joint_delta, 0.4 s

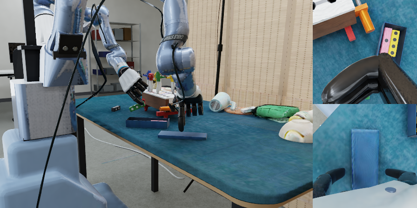R joints 48 -78 -40 -74 -85 79 2, 303 -297 37, -19 17 -97, 69 72 -1, 68, tips -9 83 130, -22 138 146, -25 79 89, -39 79 74, -58 82 68. L joints -80 -94 10 -71 120 56 31, 286 -65 78, 31 -20 -93, -49 -87 3, 17, tips 2 98 117, 24 113 142, 24 77 86, 39 75 74, 56 75 66. Camera -234 -966 266, 54 82 -18, 84 -55 0

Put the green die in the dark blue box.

R500500500500500500500507i500500500 L421395522693566588401483t500500500i500500500m500500500
